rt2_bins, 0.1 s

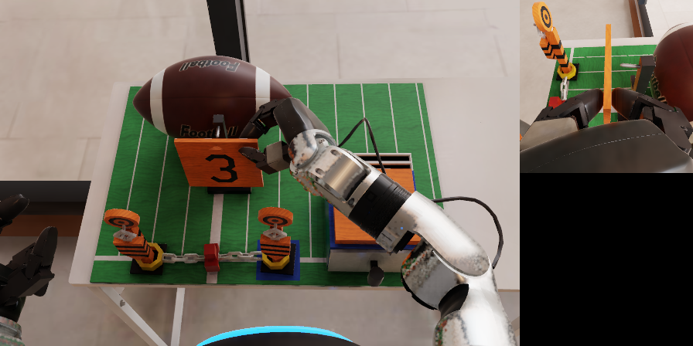R 402 35 162, 3 82 -57, 100 -7 -4, 6, tips -11 80 125, -11 94 123, -48 44 59. L 269 273 244, 69 -64 33, 70 70 -10, 51, tips 12 56 125, 13 117 133, 47 44 55. Camera 3 -6 757, 52 3 -85, -3 -100 -5

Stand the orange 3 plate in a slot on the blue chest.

0 127 128 128 128 128 128 255 128 128 128 128 128 128 128 128 128 128 128 128 128 128 128 105 128 128 128 128 128 128 128 128 128
